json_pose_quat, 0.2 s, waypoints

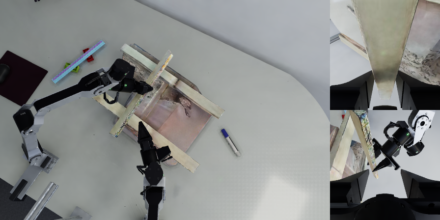R 295 -71 286, 69 72 1, -1 0 100, 68. L 451 5 233, 50 -53 -69, 2 80 -60, 37. Camera 119 -276 1290, 26 16 -95, 50 -86 -1
{"right": {"position": [0.295, -0.071, 0.286], "rotation": [0.268, 0.259, 0.653, 0.659], "gripper": 0.068}, "left": {"position": [0.451, 0.005, 0.233], "rotation": [0.247, -0.073, 0.916, -0.307], "gripper": 0.037}}

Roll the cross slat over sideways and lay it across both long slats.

{"left": {"position": [0.447, 0.008, 0.243], "rotation": [0.238, -0.093, 0.888, -0.382], "gripper": 0.022}}
